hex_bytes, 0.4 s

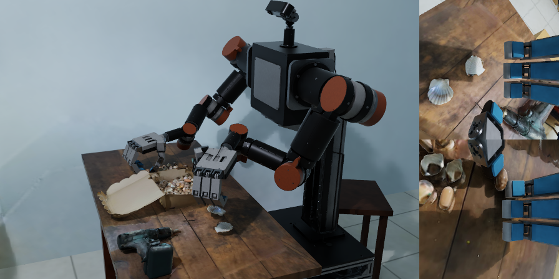R -280 846 1898, 1 100 -1, 100 -1 1, 10, tips -99 -70 133, -89 -96 125, -58 -102 111, -33 -118 108. L -19 721 1412, 6 99 11, 14 10 -99, 14, tips -99 73 131, -87 97 123, -60 110 119, -34 123 112. Camera 859, 0 34 94, 100 0 0

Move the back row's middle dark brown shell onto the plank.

8047FD82A8068097FEEFA800800800800800800800800800800800800800800800800800800E3B800800800800800800800800800800800800
